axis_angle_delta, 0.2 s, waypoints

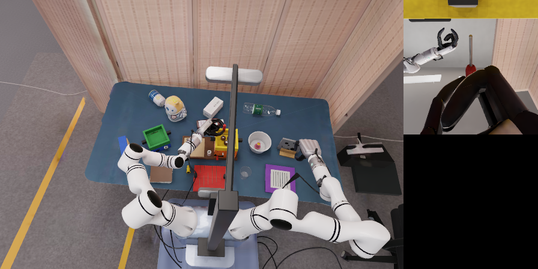R 351 -410 207, 12 41 -90, 99 -3 12, 29, tips -17 92 122, -33 116 147, -32 73 91, -46 74 76, -62 80 65. L 463 -60 224, -2 -99 14, 100 -2 0, 13, tips 15 93 112, 41 109 144, 35 74 84, 48 75 70, 64 78 60. Camera -183 38 1301, 49 1 -87, 4 -100 1

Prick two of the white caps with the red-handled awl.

right position: 0.0 0.0 0.0; rotation: -0.13 0.32 0.94 0.1; gripper: 3.4; thumb: 0.0 0.0 0.0; index: 0.0 -0.1 0.0
left position: -2.4 3.4 -0.3; rotation: 0.47 0.36 0.80 1.2; gripper: 0.0; thumb: 0.0 0.0 0.0; index: 0.0 0.0 0.0
